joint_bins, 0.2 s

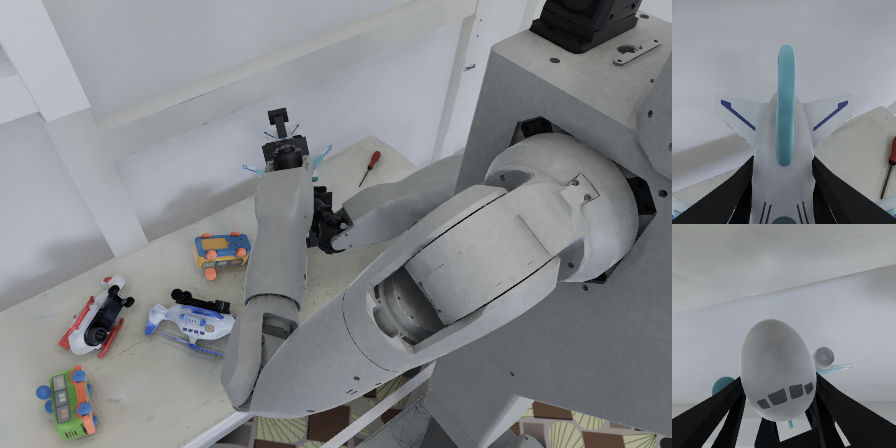R joints -41 -16 87 87 118 -21 80, 579 86 101, 94 -16 -31, 22 96 18, 52. L joints 21 29 -39 -97 50 35 -19, 673 59 161, 77 -37 -52, -38 -92 9, 41. Camera -145 481 945, 53 -37 -76, -58 -82 0

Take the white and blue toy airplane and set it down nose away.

128 128 128 128 128 128 128 116 128 129 127 128 128 126 128 78
